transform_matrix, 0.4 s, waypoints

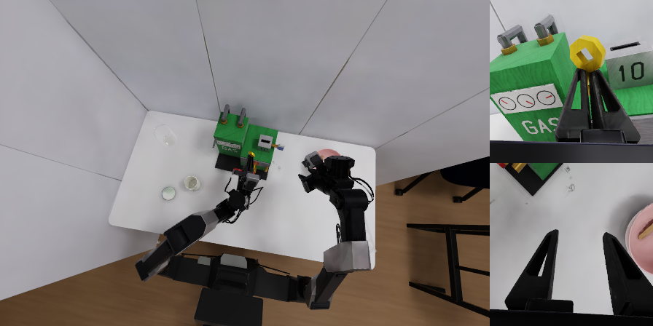R 436 -213 221, 43 32 -84, 61 -79 0, 38. L 470 2 214, 99 -2 13, 2 -96 -27, 7. Camera 235 -16 952, 27 4 -96, 16 -99 0
right matrix: 0.668 0.608 0.430 0.436 0.514 -0.794 0.325 -0.213 0.539 0.004 -0.842 0.221; gripper: 0.038
left matrix: -0.129 0.017 0.991 0.470 -0.270 -0.963 -0.019 0.002 0.954 -0.270 0.129 0.214; gripper: 0.007

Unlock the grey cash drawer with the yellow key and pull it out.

right matrix: 0.668 0.607 0.431 0.436 0.513 -0.795 0.324 -0.213 0.539 0.005 -0.842 0.221
left matrix: -0.418 -0.181 0.890 0.466 -0.391 -0.849 -0.357 -0.135 0.820 -0.497 0.284 0.195; gripper: 0.000
